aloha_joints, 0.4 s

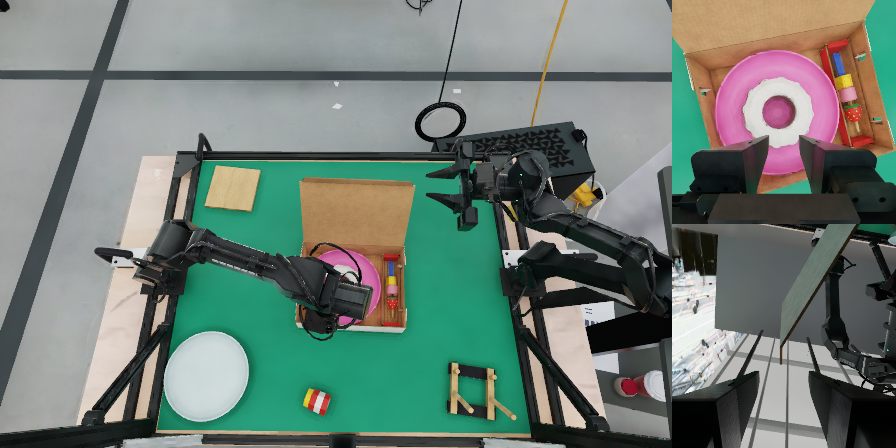R joints -51 52 22 29 -49 -9, 135 -186 271, 4 100 0, -99 4 -16, 39. L joints -14 121 108 -68 -20 92, -56 19 132, 28 -21 -94, -29 -95 13, 29. Camera -284 9 1012, 40 1 -91, 1 -100 -1
[-0.250, 2.117, 1.880, -1.189, -0.343, 1.605, 0.37, -0.884, 0.901, 0.387, 0.510, -0.847, -0.160, 0.49]

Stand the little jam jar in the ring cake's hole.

[-0.267, 2.057, 1.779, -1.108, -0.257, 1.465, 0.56, -0.884, 0.901, 0.387, 0.510, -0.847, -0.160, 0.50]
